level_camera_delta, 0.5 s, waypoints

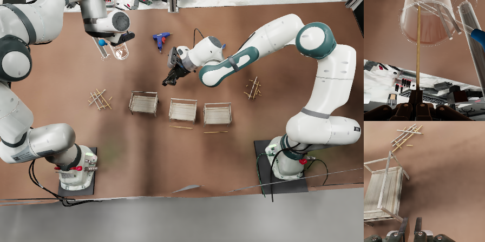R -86 1029 586, -66 73 -15, 10 28 95, 11. L -365 910 872, -38 68 63, -86 0 -51, 3. Camera 1145, 0 94 34, 100 0 0

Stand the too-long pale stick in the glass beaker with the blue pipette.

R500500500500500500499 L506562492501500500497
